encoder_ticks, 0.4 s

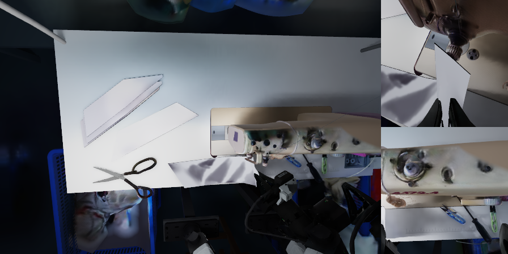R joints -13 76 99 -84 -5 -10, 270 -206 328, 49 -2 -87, -3 -100 1, 98. L joints -61 98 73 -69 -43 -81, 239 -38 146, 56 38 -73, 37 -91 -18, 9. Camera 460 229 695, -11 -11 -99, -2 -99 11
1901,2913,3174,1090,1986,1932,98,1354,3164,2878,1259,1562,1122,9

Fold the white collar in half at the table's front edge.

1901,2913,3174,1090,1986,1932,98,1346,3180,2892,1253,1578,1105,0
